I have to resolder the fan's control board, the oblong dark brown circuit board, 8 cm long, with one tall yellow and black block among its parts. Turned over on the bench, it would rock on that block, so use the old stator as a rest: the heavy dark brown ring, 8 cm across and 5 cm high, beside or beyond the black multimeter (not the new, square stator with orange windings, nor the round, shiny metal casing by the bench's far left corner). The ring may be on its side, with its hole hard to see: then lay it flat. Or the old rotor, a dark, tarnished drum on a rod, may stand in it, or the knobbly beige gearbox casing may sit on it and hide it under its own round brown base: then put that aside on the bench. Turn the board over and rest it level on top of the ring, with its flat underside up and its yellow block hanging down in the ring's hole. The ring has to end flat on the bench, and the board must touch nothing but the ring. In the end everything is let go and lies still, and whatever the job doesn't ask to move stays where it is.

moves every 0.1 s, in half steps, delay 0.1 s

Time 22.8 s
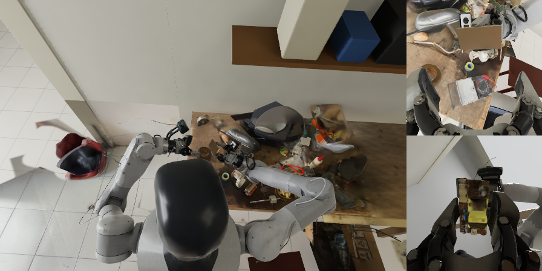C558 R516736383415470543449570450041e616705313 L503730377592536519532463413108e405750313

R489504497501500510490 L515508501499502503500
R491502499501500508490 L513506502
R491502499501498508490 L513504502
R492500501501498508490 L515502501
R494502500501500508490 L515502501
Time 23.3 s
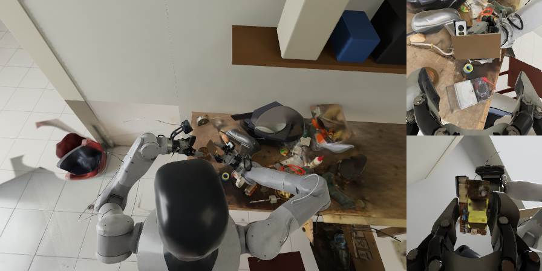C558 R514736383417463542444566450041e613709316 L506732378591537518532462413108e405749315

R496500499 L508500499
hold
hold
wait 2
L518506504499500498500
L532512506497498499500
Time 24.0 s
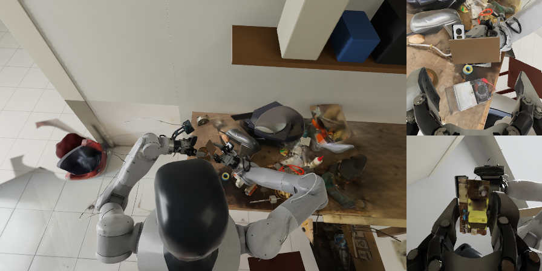C558 R514736383418461543443565450041e612710317 L508732378591536518532462413108e407749316

L533514504496498499500
L527510504
L522508503
L518508503
L513506502
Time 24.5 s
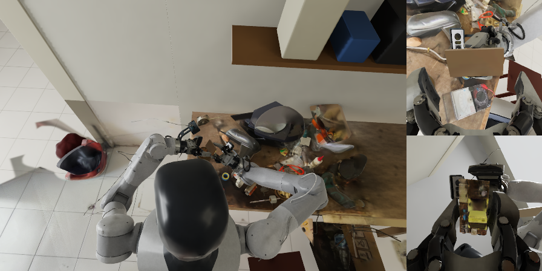C558 R513736383418461543443565450041e612710317 L514735379591536518533461414108e411750317

L513506502
L514506504
L514506504
L511504503
L506502500
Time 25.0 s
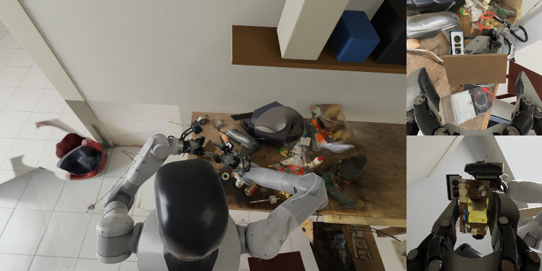C558 R513736383418461543443565450041e612710317 L517736380591536518533461414108e413750318

hold
hold
hold
L500500500498500501460
L502500499498500501460
L502500499500500500460
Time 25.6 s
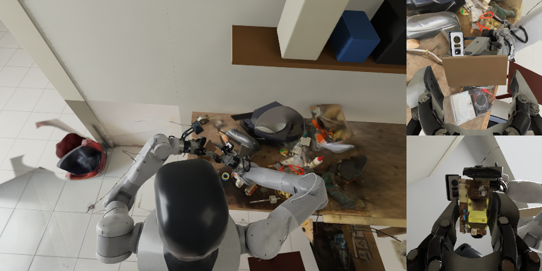C558 R514736383419461543443565450041e612710317 L518736380591536518533460414082e413750318

L500502500500500500460
L500502500500500500460
L500502500500500500460
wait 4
R499500498500500500527
R499500498500500500527
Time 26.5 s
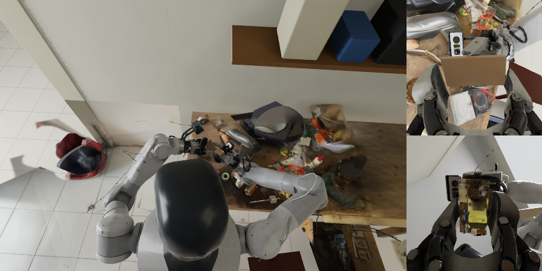C558 R514736383419461543443565450042e612710317 L518736380591536518533460414081e413750318

R500500500500500500524
R503502503500500500507
R503502503
R501502504
hold
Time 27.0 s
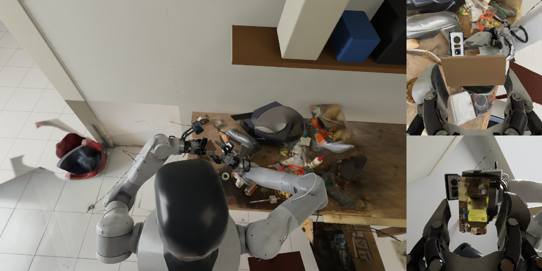C558 R513736382418461542443565450066e613710317 L518736380591537518533460414081e413750318

R524518503
R549538501501500497500
R547538503
R546528504504502488500 L496512508500500506490
R549518502510502480500 L495524516501500515490
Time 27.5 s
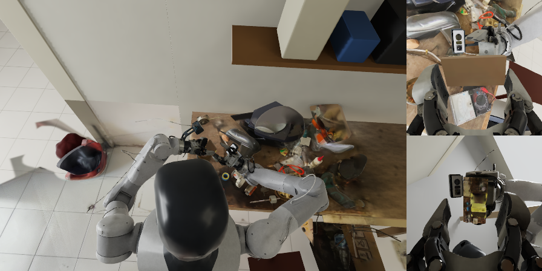C558 R521742382417463541445568451066e614711314 L517737380591538518533460414081e413749319

R551508508515504474500 L491544530501502527490
R542500507516502473500e523488463 L489556537501502535490
R538494506517502475500e521490461 L489560542502502537490
R541494509516504478500 L490558539501504535490
R538494506515502476500 L491560541502504537490
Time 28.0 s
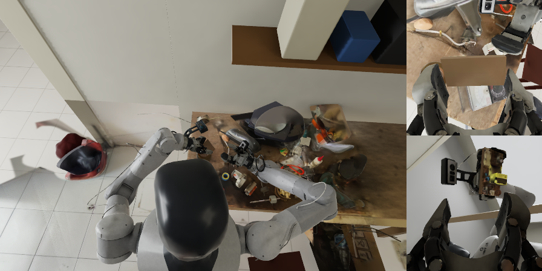C558 R531744383411477538462584462066e619708306 L515751388577561517541471414081e416743327

R540496506515502474500 L489560542502502537490e515448544
R540494508515502476500 L490560539502504537490e515446544
R540494508515502476500 L485560543504502539490
R539496508517502475500 L487562542502502537490
R540494508517502475500 L488560540502504537490
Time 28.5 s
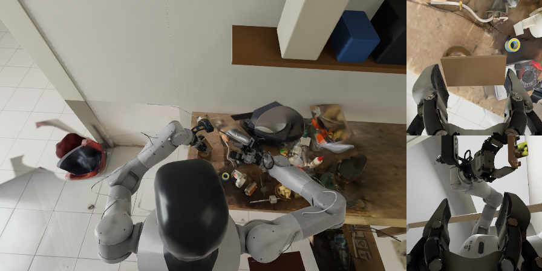C558 R540744384407493537482595474066e623705299 L512767398554582516546487412081e422732336

R536494507513502477500e511508465 L487556538501502534490e542452530
R532494506511502482500e510510467 L489546531501502529490e536456526
R523490505511502488500 L486538528502502525490
R514496504508502491500 L493524517503502514490
R513496502506502492500 L495520510501500508490
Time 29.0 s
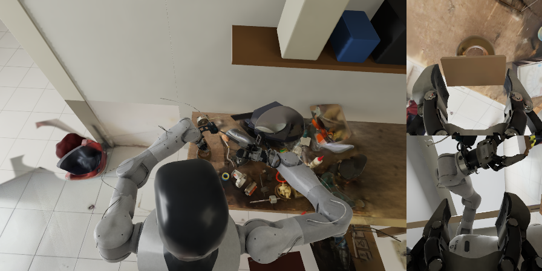C558 R547744385407503538497599483066e624706292 L510778405535592516546498411081e431725341

R513498500506500492500 L498520507e504486505
R511496501504500494500 L500520506e502486506
R509498501504500494500 L492516509502500506490
R509498501504500494500 L492514507
R509498501503500495500 L499510504
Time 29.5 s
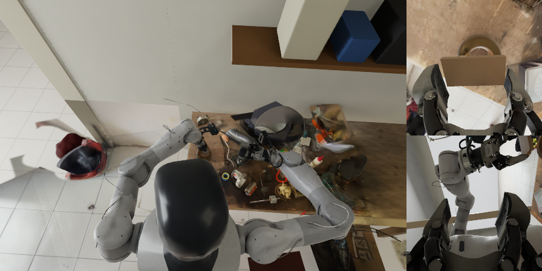C558 R549743385408507538503599487066e625706290 L510783406533593516546499411081e433724341

R509498503503500495500 L499512503
R509498501503500495500 L499514503501500504490
R506500500 L498512501
L500504500e499490504
Le495490504
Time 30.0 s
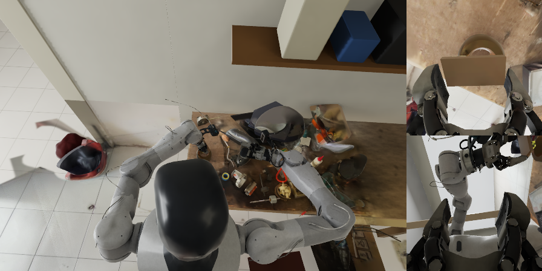C558 R551743385408510538505599488066e625706290 L510786405532593515546499411081e434724341

L494498506
L496498506
L496498506
L497498503
hold
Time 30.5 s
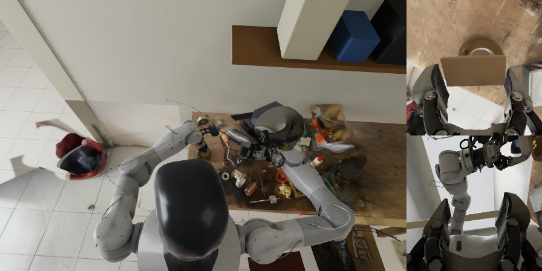C558 R551743385408510538506599488066e625706290 L510785406531594516546500411081e434723341

hold
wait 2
L502514499
L501524497
L500530494
L502528493
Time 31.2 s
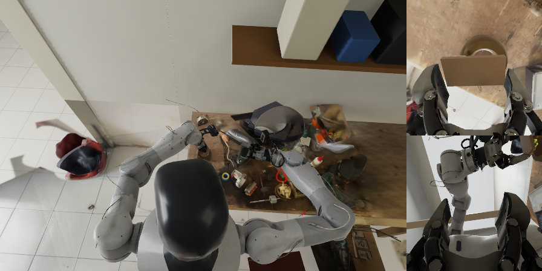C558 R551743385408510538506599488066e625706290 L509788406532593517546500411081e434723341

L503522495
L503516495
L503516495
L503518495
L501520496
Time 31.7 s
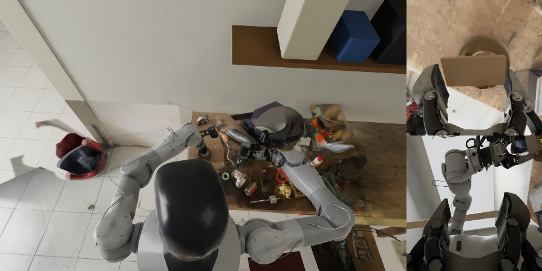C558 R551743385408510538506599488066e625706290 L509792406532593517546500411081e434725341

L501516496
L503510495
L503506495
L503504497
L503504497
L503504497
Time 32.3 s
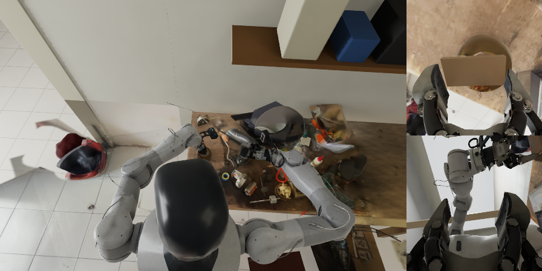C558 R551743385408510538506599488066e625706290 L509793406531593517546500411081e435725340

L501504497
hold
hold
L499500498499500498522
L499500498501500497522
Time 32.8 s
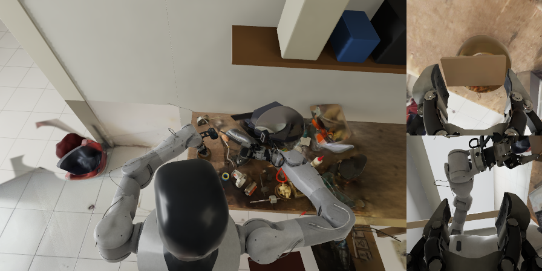C558 R551743385408510538506599488066e625706290 L510794406532593516546500411082e435726340

L500500500500500500519
L499500503500500500505
hold
L501496502
hold
